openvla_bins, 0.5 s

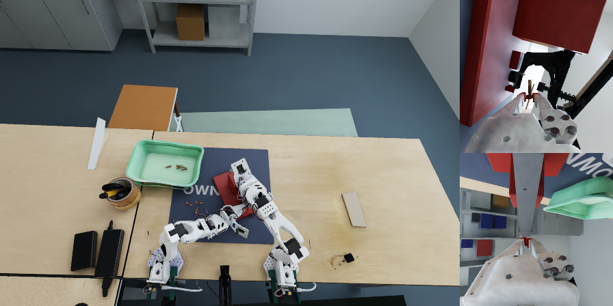R 14 74 795, -46 -44 78, -86 43 -26, 0. L 52 188 837, 83 -32 46, 7 -75 -66, 8. Camera 871, 2 -52 -85

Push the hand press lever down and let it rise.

128 128 128 123 131 127 0 128 128 128 128 128 128 0
